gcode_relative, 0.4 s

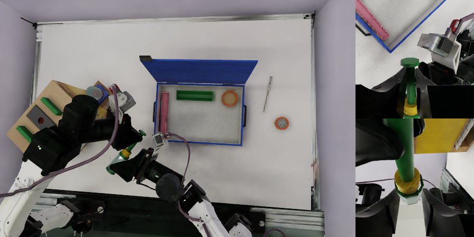R 215 72 227, 41 91 -5, -3 -4 -100, 34. L 307 14 237, 14 -66 -73, -53 -68 51, 13. Camera 327 -194 896, 5 13 -99, 4 -99 -13

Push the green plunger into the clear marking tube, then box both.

T1 G91 G1 X12.5 Y-11.1 Z-0.2 A0.0 B0.2 C0.9 S0.0
T2 G91 G1 X0.4 Y-0.6 Z-0.1 A0.0 B0.1 C0.0 S0.0
